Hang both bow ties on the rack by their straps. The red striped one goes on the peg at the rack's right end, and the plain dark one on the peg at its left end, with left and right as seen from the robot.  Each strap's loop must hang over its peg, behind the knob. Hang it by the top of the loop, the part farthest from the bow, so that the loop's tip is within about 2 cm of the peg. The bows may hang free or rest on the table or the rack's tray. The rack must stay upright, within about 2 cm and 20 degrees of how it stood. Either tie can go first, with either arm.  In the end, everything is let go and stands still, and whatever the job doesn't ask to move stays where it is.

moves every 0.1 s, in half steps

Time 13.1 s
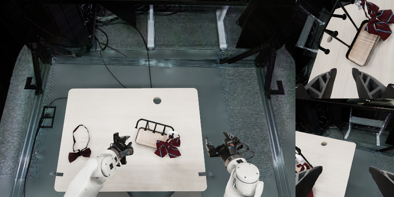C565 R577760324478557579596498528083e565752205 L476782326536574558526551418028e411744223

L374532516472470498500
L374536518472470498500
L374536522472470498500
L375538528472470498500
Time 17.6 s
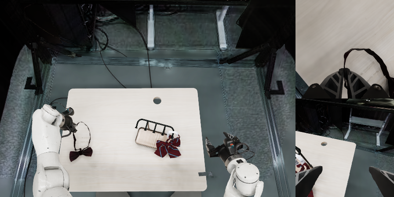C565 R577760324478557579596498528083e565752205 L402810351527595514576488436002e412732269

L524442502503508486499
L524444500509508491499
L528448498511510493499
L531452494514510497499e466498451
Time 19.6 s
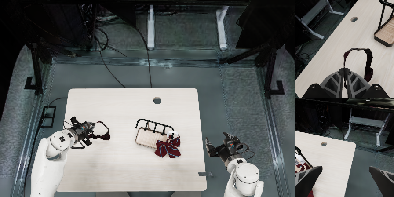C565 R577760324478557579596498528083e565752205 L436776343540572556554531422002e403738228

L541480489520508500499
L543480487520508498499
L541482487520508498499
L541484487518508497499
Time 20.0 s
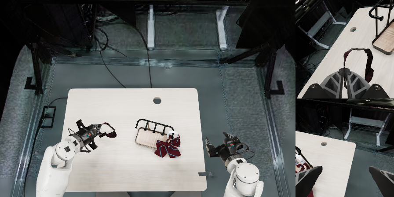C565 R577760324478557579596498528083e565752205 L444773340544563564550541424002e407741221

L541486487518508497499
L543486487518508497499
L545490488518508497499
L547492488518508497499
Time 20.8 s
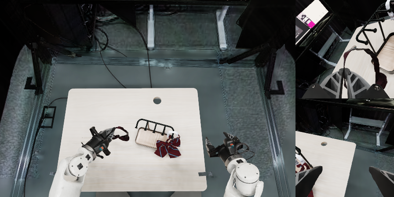C565 R577760324478557579596498528083e565752205 L461770336553544573545558432002e414743210

L551504490516508495499
L553510492516506495499
L555514492516506495499
L544514496512506497499
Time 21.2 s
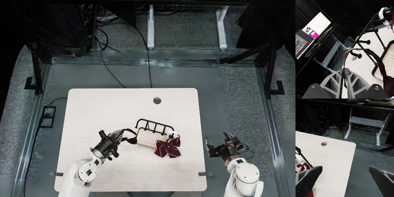C565 R577760324478557579596498528083e565752205 L472772334558532575543566438002e419745208

L534514497508506497499
L518506501
L506502502
L502496502
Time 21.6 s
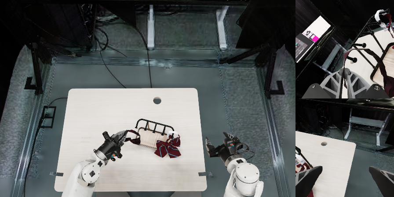C565 R577760324478557579596498528083e565752205 L476773334560529575543567439002e420746209

L502496502
L502496502
hold
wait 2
L505500514
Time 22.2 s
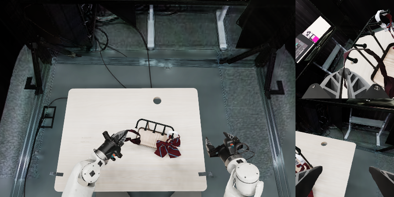C565 R577760324478557579596498528083e565752205 L476773335560529575543567439002e420747210

L508502529
L509506541
L510508547
L515516543
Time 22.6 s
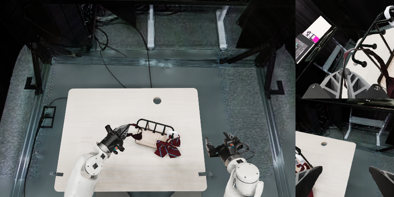C565 R577760324478557579596498528083e565752205 L478774343560529575543567440002e422750217

L515524535
L514530523
L511530515
L507530507
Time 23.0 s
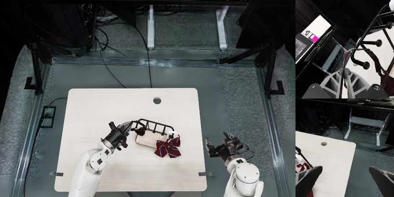C565 R577760324478557579596498528083e565752205 L481779347560529575543567440002e425752222

L504528504
L504524502
L504522500
L502514500498498500514
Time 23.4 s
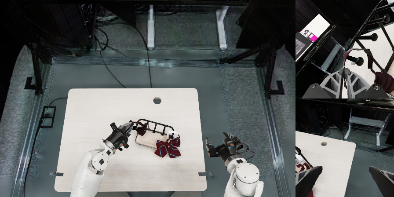C565 R577760324478557579596498528083e565752205 L482783348560529575543567439003e426753223

L500506500498498500513
L502502498500500500514
L504502498500500502505
L504502498
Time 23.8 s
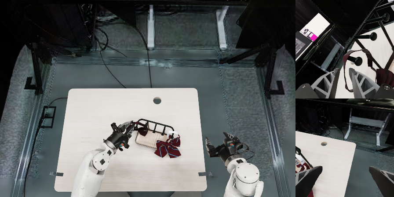C565 R577760324478557579596498528083e565752205 L482783348559530575543567440017e426753222

hold
hold
hold
L491498489
L484494479
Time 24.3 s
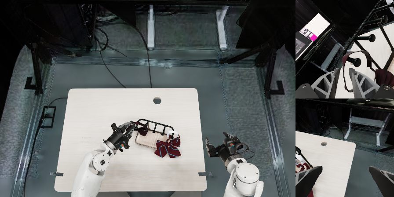C565 R577760324478557579596498528083e565752205 L482783346559530575543567439017e426752221

L472490468
L469486461
L463474463
L463464467
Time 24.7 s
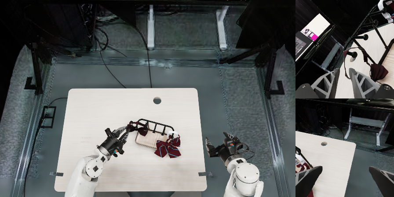C565 R577760324478557579596498528083e565752205 L476779339559530575543567439017e421748214

L458440475502500500510
L454422478500500500510
L451412482502500500513
L453414482502500500508
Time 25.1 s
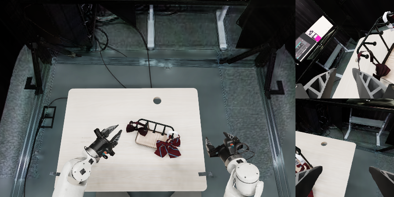C565 R577760324478557579596498528083e565752205 L466764335560529575544566439031e415743208

L461430485500500502509
L469440489502500502505
L479460492502500500505
L484474495
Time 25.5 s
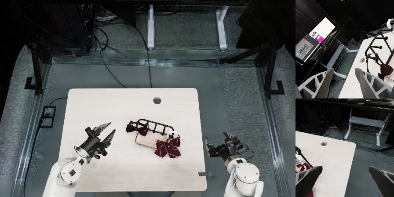C565 R577760324478557579596498528083e565752205 L461753333559529575543567440039e411739206

L492490495
L496496498
hold
hold
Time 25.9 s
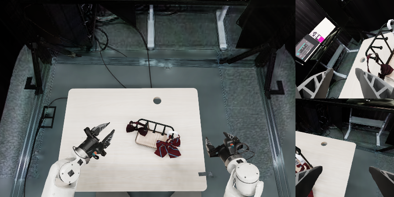C565 R577760324478557579596498528083e565752205 L460752333559529575543567440040e411738205

hold
hold
hold
hold
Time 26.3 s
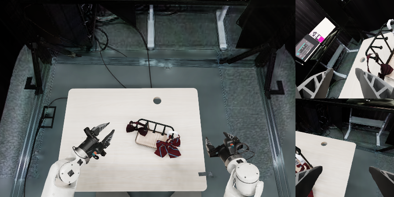C565 R577760324478557579596498528083e565752205 L460752332559529575543567440040e411738205

hold
hold
hold
hold
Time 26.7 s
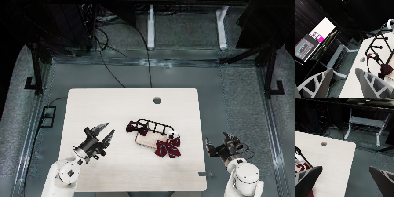C565 R577760324478557579596498528083e565752205 L460752332559529575543567440040e411738205

hold
hold
hold
hold
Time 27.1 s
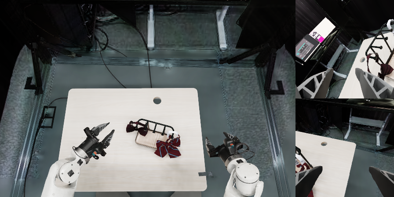C565 R577760324478557579596498528083e565752205 L460752332559529575543567440040e411738205

done
